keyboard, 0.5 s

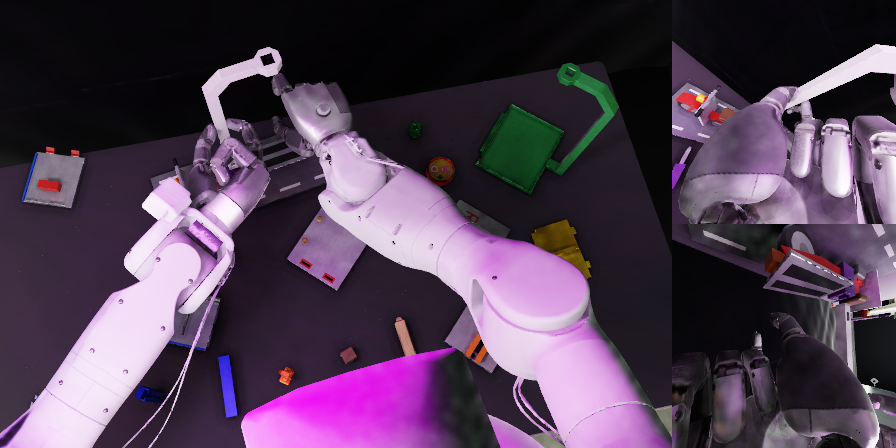R -91 962 496, -44 76 48, -8 50 -86, 31, tips -50 -74 200, -48 -114 200, -28 -77 98, -6 -78 91, 12 -85 82. L -159 836 401, -31 0 95, 95 -7 31, 14, tips -43 86 193, -44 108 193, -26 79 99, -6 81 93, 13 87 83. Camera 1059, 0 96 30, 100 0 0

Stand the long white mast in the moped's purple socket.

R> x1 L> f6 s2 i1 e1 l1 x14 thumb 0 1 0
